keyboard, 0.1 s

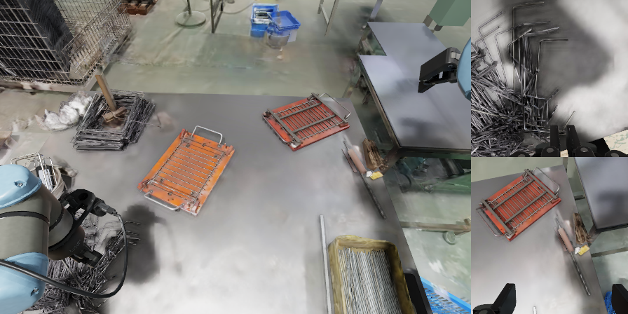R 394 283 362, 11 88 46, 97 0 -24, 88. L -349 604 141, -4 100 -8, 92 0 -38, 11. Camera 768, 0 80 60, 100 0 0

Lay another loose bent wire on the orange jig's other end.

L> a3 f4
